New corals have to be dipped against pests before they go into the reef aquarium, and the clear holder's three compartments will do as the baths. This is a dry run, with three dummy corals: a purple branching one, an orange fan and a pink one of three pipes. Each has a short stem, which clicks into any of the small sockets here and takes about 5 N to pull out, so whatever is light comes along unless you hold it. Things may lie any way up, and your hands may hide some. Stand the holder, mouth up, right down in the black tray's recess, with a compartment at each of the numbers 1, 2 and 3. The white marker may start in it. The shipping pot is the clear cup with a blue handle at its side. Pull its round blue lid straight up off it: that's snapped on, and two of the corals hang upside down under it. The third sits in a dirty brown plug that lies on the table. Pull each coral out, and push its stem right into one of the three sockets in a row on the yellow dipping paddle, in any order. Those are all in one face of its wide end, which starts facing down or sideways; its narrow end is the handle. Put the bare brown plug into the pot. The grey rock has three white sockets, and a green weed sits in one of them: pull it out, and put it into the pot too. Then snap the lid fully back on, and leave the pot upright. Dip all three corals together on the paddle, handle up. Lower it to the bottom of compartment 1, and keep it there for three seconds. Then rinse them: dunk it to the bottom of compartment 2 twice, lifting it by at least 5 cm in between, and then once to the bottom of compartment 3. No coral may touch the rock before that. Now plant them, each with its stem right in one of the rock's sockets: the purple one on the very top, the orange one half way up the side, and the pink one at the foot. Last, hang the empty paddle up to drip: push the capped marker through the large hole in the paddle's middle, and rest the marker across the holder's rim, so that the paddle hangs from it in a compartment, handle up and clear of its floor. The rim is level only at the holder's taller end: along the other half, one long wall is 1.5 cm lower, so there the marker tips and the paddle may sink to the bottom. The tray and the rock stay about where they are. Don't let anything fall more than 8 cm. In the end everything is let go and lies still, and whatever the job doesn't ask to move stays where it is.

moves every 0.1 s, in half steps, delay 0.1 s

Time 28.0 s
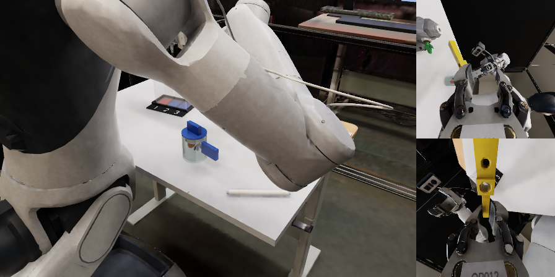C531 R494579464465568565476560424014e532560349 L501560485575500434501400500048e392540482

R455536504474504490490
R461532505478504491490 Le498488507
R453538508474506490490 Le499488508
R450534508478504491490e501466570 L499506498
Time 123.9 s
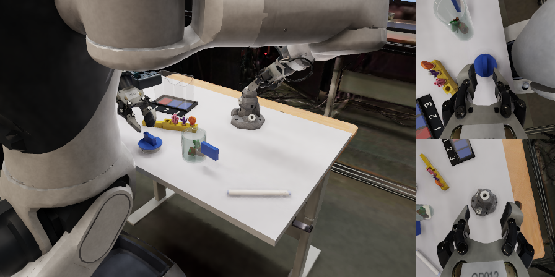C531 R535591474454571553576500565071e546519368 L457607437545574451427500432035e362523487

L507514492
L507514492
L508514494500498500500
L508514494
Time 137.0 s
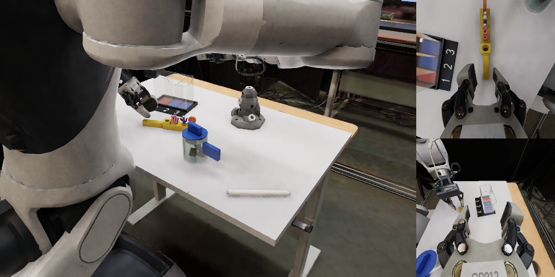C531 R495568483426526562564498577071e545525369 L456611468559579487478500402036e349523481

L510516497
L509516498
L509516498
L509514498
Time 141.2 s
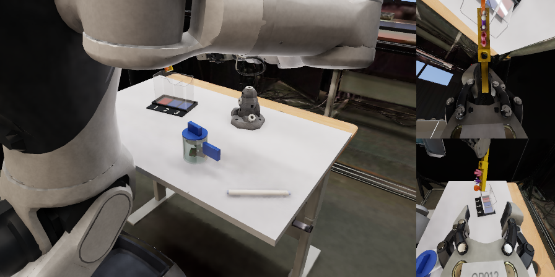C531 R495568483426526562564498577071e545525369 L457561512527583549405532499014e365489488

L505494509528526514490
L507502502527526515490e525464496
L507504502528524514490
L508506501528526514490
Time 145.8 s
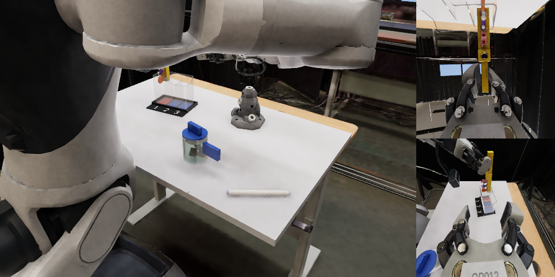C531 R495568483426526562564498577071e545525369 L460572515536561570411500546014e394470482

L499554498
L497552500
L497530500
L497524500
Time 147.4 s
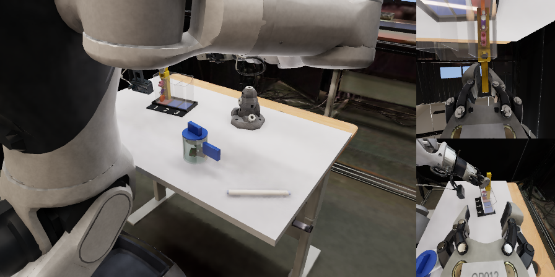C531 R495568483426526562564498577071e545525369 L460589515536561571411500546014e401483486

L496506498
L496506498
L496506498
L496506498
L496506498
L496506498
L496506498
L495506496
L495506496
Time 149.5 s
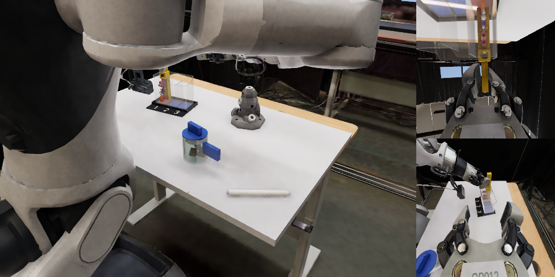C531 R495568483426526562564498577071e545525369 L461589515537561571411500546014e401483486

L495506496
L495506496
L495506496
L496506495
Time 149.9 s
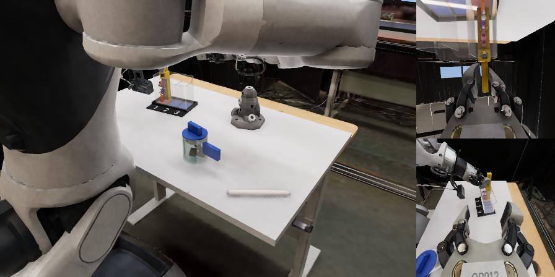C531 R495568483426526562564498577071e545525369 L461589515537561571411500546014e401483486

L496506495
L495506496
L495506496
L495506496
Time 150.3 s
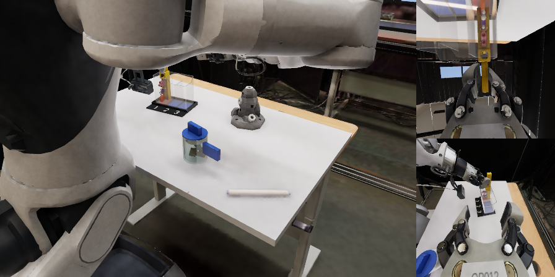C531 R495568483426526562564498577071e545525369 L461589515537561571411500546014e401483486

L496506495
L496506495
L495506496
L495506496
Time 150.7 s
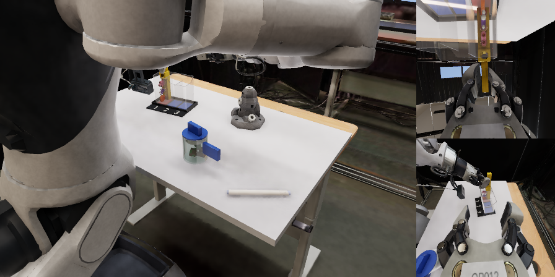C531 R495568483426526562564498577071e545525369 L461589515537561571411500546014e401483486

L495506496
L496506495
L496490498
L497474500
L500450503
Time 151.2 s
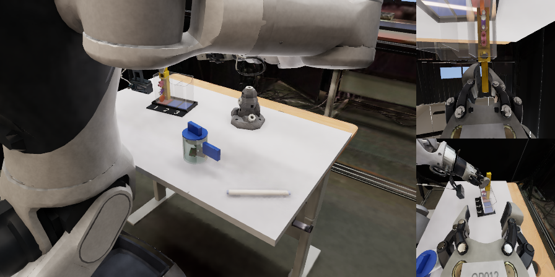C531 R495568483426526562564498577071e545525369 L460588514536562570411500546014e401481486

L502436503
L503422500
L504414499
L506414501
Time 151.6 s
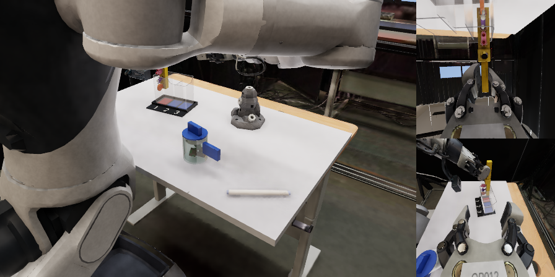C531 R495568483426526562564498577071e545525369 L460576515535562570411499546014e395472483

L504420502
L507438500
L512452496
L525472486e523474477
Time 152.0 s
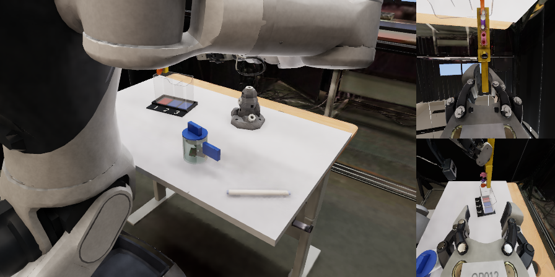C531 R495568483426526562564498577071e545525369 L460564515536562570411500546014e389463479

L538484481e544480479
L547490479
L548496481
L530504487
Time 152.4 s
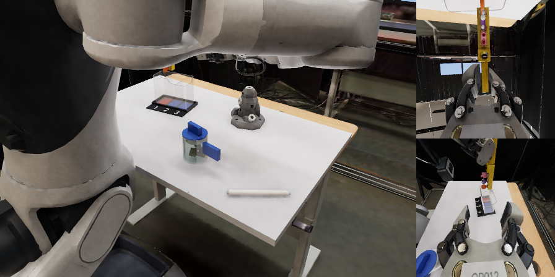C531 R495568483426526562564498577071e545525369 L467560511535562570411500545014e396460476

L512506496
L502514499e522498493
L502520499e527502492
L500530503
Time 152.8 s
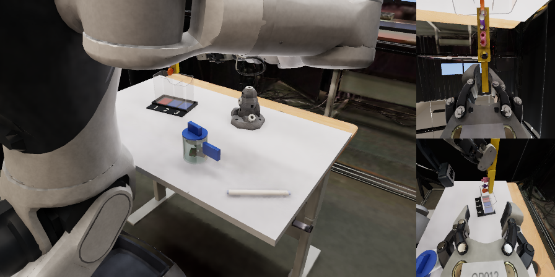C531 R495568483426526562564498577071e545525369 L470563509536562570411500546014e401462475

L498540504
L498556501
L500566500
L499574498
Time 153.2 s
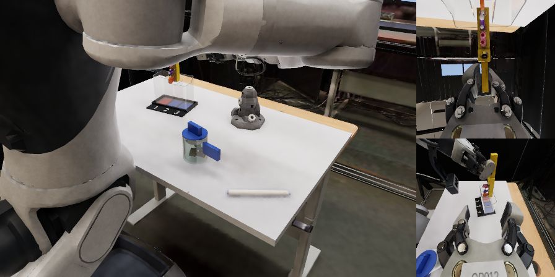C531 R495568483426526562564498577071e545525369 L470570510536561570411500546014e405466477

L497576500
L497566500
L498554501
L500534500e507536512
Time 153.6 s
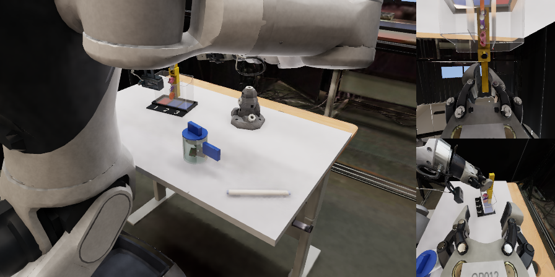C531 R495568483426526562564498577071e545525369 L469584510536562570411500546014e412476480

L500520500e500524510
L501508502
L503500500
L500488500
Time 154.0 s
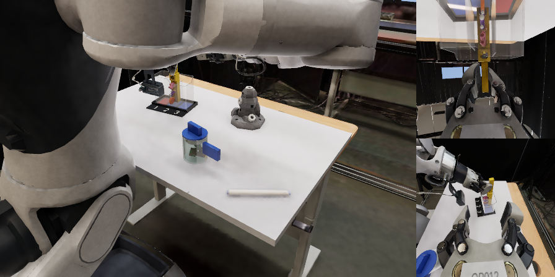C531 R495568483426526562564498577071e545525369 L469589510536561570411500546014e412481481

L500476497
L502452499
L503438500
L504432502
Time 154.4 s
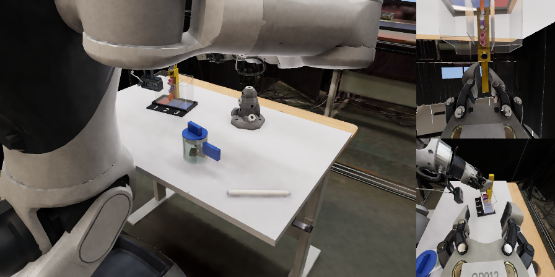C531 R495568483426526562564498577071e545525369 L469583510536562570411499546014e410476481

L503434500
L503448498
L504462499
L502492499
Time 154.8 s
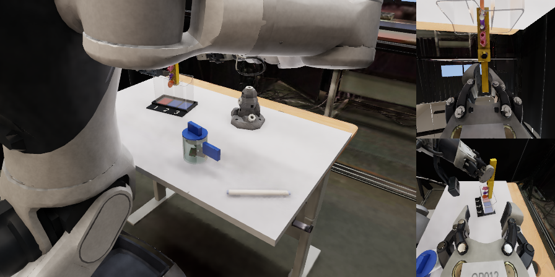C531 R495568483426526562564498577071e545525369 L469573510536562570411500546014e406469479

L500512500
L500538500
L501548502
L500536500
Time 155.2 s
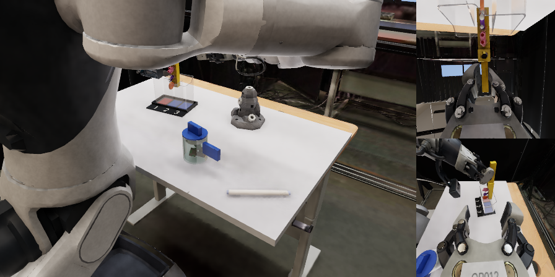C531 R495568483426526562564498577071e545525369 L470575510536561570411500546014e406470479

L500530500
L501528502
L497530500
L500524500
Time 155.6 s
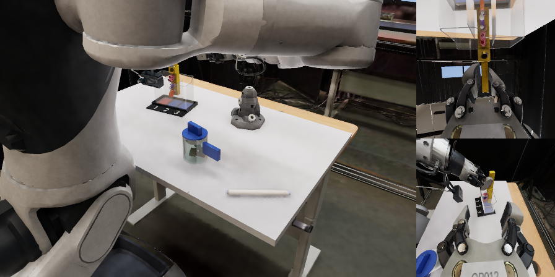C531 R495568483426526562564498577071e545525369 L469583510536562570411500546014e410476481

L501518502
L501510502e498516507
L501508502e498516507
L500510500
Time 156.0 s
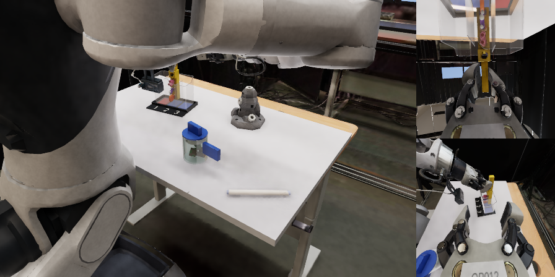C531 R495568483426526562564498577071e545525369 L469586510536562570411500546014e411479482

L503512500
L503512500
L503508500
hold
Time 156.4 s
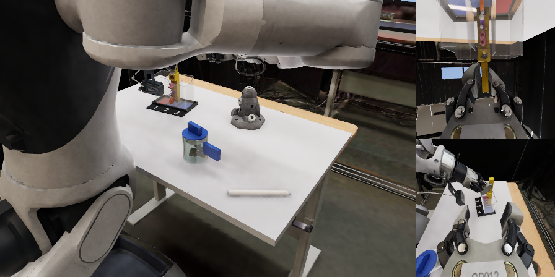C531 R495568483426526562564498577071e545525369 L469589510536562570411500546014e411481482

hold
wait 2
L500488500
L500476500
L500452500
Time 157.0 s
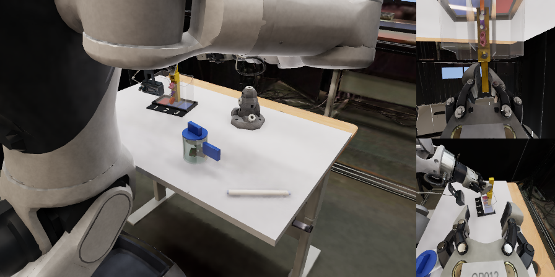C531 R495568483426526562564498577071e545525369 L469588510536562570411500546014e411480482

L503438500
L504422502
L503412500
L503414500
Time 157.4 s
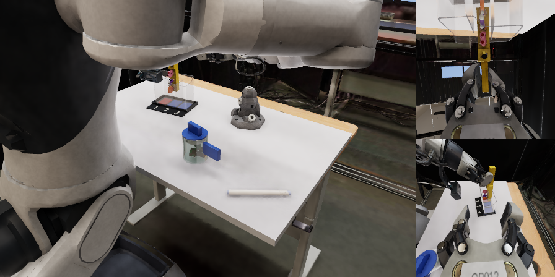C531 R495568483426526562564498577071e545525369 L469576510535562570411499546014e406472480

L506420501
L507438500
L510452497
L523472487
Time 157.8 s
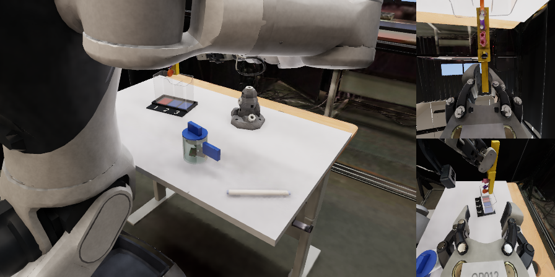C531 R495568483426526562564498577071e545525369 L470563510536562570411500546014e401462476

L538482481e536484475
L547492476e549490472
L547496479
L529502488
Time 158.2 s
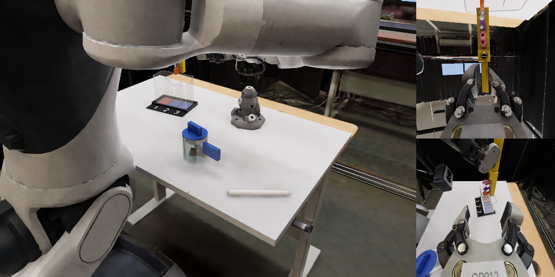C531 R495568483426526562564498577071e545525369 L476561506536562570411500545014e406460472

L512506496
L501514502e518502491
L500520500e523504490
L498530501
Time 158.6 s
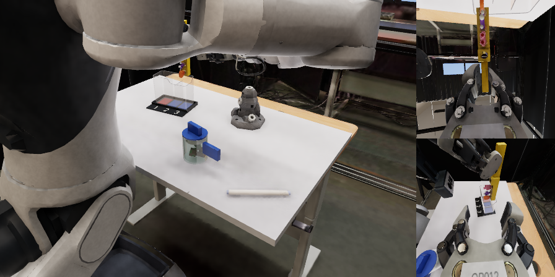C531 R495568483426526562564498577071e545525369 L479563505536562570411500546014e409461471

L500538503
L498556501
L498564501
L497544500
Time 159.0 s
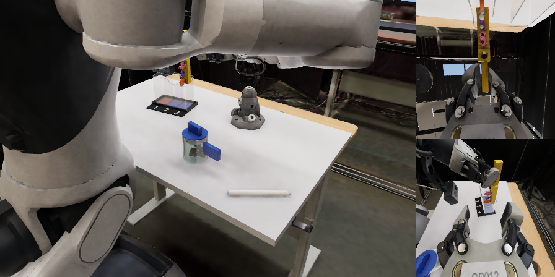C531 R495568483426526562564498577071e545525369 L479572505536561570411500546014e415467472

L498536501
L502536503
L498542501
L498530501e505532514
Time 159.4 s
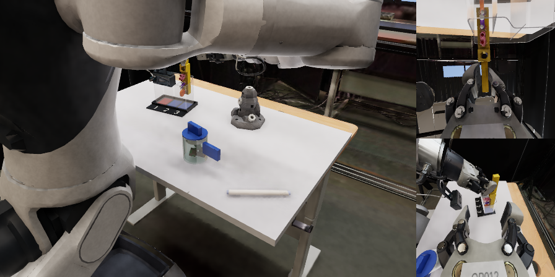C531 R495568483426526562564498577071e545525369 L479580505536562570411500546014e419473474

L498522501e503526513
L500520500
L503516500
L501514502
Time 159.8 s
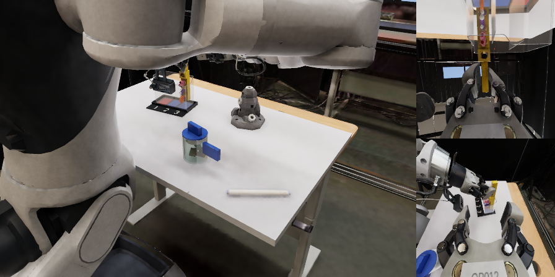C531 R495568483426526562564498577071e545525369 L479585505536562570411500546014e420478476

L500512503
L501510502
L501510502
L501510502
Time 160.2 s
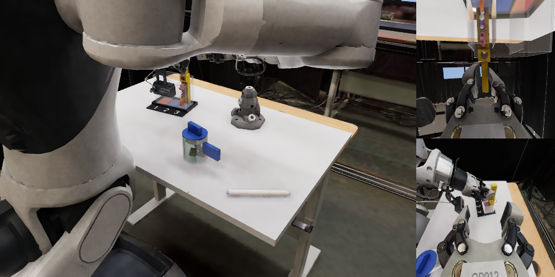C531 R495568483426526562564498577071e545525369 L479588505536562570411500546014e421480476

L498506501
hold
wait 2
L500488500
L500478500
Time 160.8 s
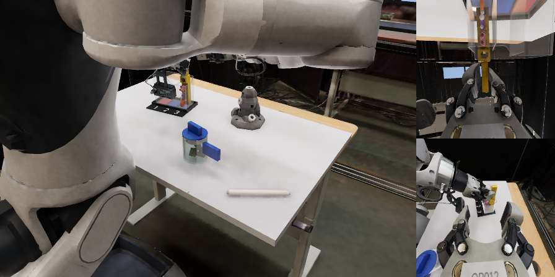C531 R495568483426526562564498577071e545525369 L479589505536561570411500546014e421481476

L501454502
L503440500
L506420501
L504410499
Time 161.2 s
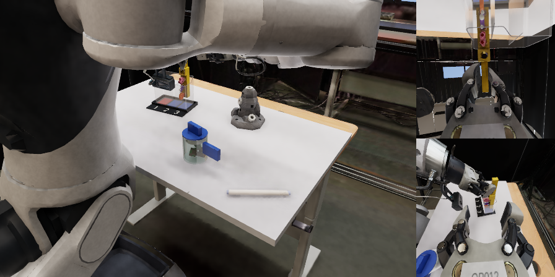C531 R495568483426526562564498577071e545525369 L478580505535562570411499546014e418474475

L506402501
L506400501
L500426493492492493490
L495452484483484491490
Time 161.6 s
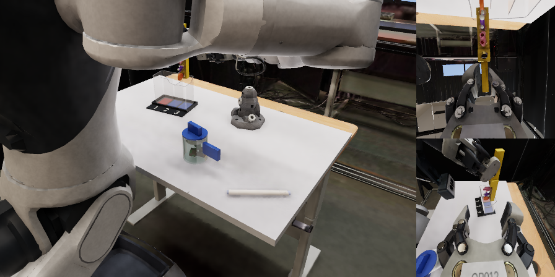C531 R495568483426526562564498577071e545525369 L478563505535563570410500545014e410462472

L492478476476480488490
L494486476475478487490
L493494475472478486490
L494494476472478486490
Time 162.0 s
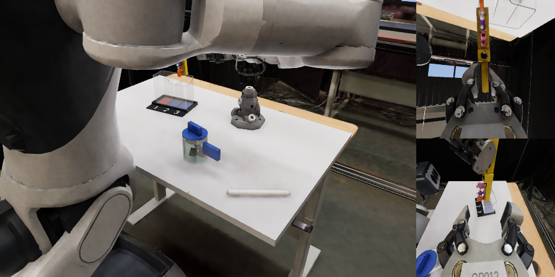C531 R495568483426526562564498577071e545525369 L476560501530571564406512531014e404459472

L493492478473478485490
L494492476473478485490
L493494475472478486490
L493494475472478486490
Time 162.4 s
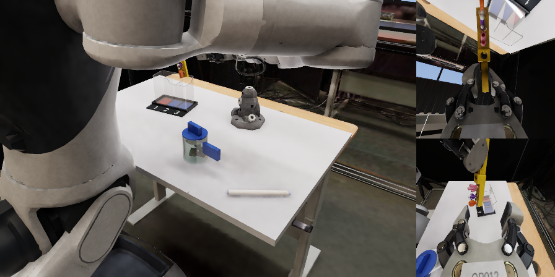C531 R495568483426526562564498577071e545525369 L473560495527581552404526509014e397459475

L493494478472476486490
L492494476473476488490
L492498476473478488490
L493500478473478485490
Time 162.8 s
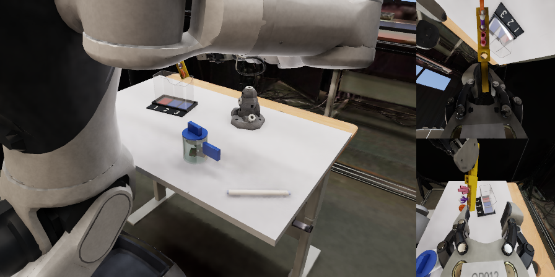C531 R495568483426526562564498577071e545525369 L471561490525588540406532488014e391460476

L492510476472476486490
L489518473470478488490
L489530473470478488490
L488538474473476488490
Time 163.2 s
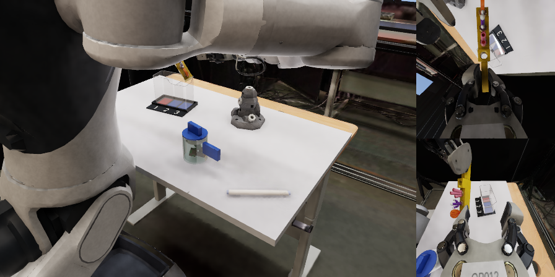C531 R495568483426526562564498577071e545525369 L469563485529592525414537463014e385463479

L486550475471476489490
L485556474470478488490e470554530
L485562474470476488490e469562532
L487564470469476489490
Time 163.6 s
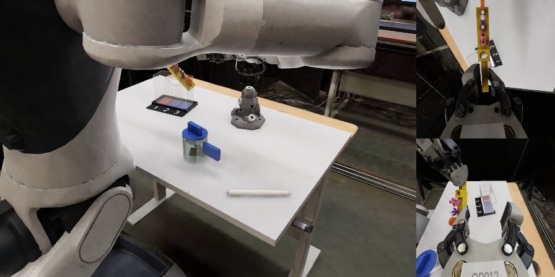C531 R495568483426526562564498577071e545525369 L466574480534593512426535442014e380471484

L487564470469478489490
L485564474471478489490
L484564477471476489490
L486564475470476490490
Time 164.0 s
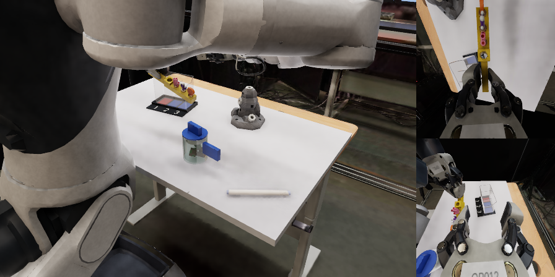C531 R495568483426526562564498577071e545525369 L464586474542591498439527425014e375482488

L484566477470476490490e471568512
L484566477471476489490e469570509
L486564475470474488490
L487560477471476489490
